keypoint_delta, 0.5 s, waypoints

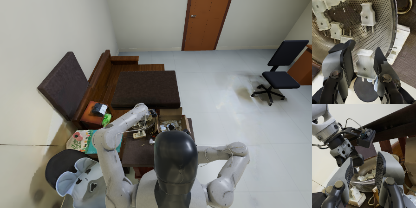R 81 871 539, -56 -41 72, 63 36 69, 31. L -122 951 634, -5 96 28, 37 28 -89, 24. Camera 1078, -1 75 66, 100 2 0

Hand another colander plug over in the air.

R500500500497498497503502503 L502472483549486527551503488
